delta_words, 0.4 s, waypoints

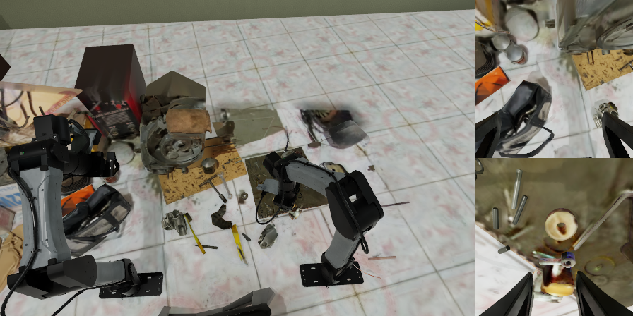R 169 895 402, 14 99 -6, 43 0 90, 43. L -419 630 406, -1 89 46, 100 0 2, 98. Camera 929, -2 82 57, 100 2 0

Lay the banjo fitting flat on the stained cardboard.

R left 4 down 27 away 2 tipaway 1 ccw 1 tipleft 2 close 1 L right 0
